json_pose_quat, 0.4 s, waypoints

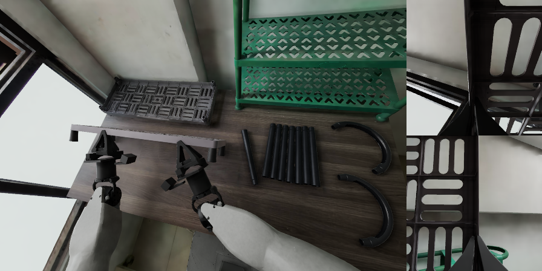R 471 183 199, 76 55 33, -39 0 92, 3. L 472 462 200, 90 18 39, 39 0 -92, 3. Camera 333 -2 623, 37 27 -89, 21 -96 -20
{"right": {"position": [0.471, 0.183, 0.199], "rotation": [0.450, 0.203, 0.543, 0.679], "gripper": 0.003}, "left": {"position": [0.472, 0.462, 0.200], "rotation": [0.625, -0.442, 0.335, -0.550], "gripper": 0.003}}

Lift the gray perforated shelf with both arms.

{"right": {"position": [0.470, 0.184, 0.197], "rotation": [0.460, 0.197, 0.536, 0.680], "gripper": 0.000}, "left": {"position": [0.471, 0.461, 0.197], "rotation": [0.625, -0.434, 0.329, -0.559], "gripper": 0.000}}
